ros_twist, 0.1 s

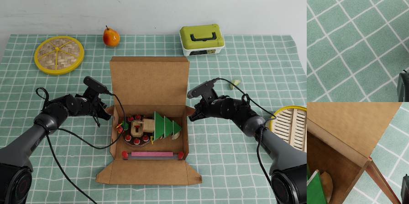R 387 -167 88, 45 29 -84, 55 -83 0, 0. L 393 177 87, 44 -30 -85, -57 -82 -1, 0. Camera 0 -3 851, 47 0 -88, 0 -100 0

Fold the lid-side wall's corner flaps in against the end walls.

right_twist: {linear: {x: -0.029, y: 0.011, z: 0.000}, angular: {x: 0.00, y: 0.00, z: 0.00}}
right_gripper: {position: 0.000}
left_twist: {linear: {x: -0.032, y: -0.010, z: 0.003}, angular: {x: 0.00, y: 0.00, z: 0.00}}
left_gripper: {position: 0.000}
